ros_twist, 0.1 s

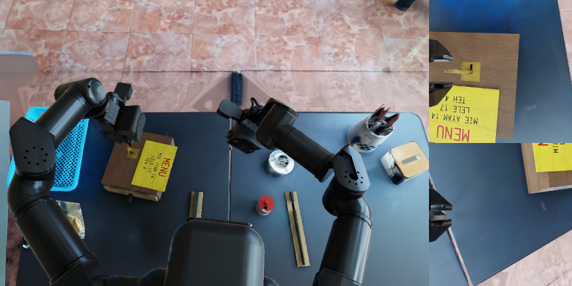R 557 -30 154, 13 42 -90, 96 -28 0, 9. L 485 334 199, 0 0 -100, -10 -100 0, 25. Camera 40 -1 1257, 40 2 -92, 8 -100 1

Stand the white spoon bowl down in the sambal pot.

right_twist: {linear: {x: -0.072, y: -0.096, z: 0.032}, angular: {x: 0.18, y: -0.29, z: 0.16}}
right_gripper: {position: 0.000}
left_twist: {linear: {x: -0.015, y: -0.068, z: 0.033}, angular: {x: -0.17, y: -0.19, z: -0.36}}
left_gripper: {position: 0.031}
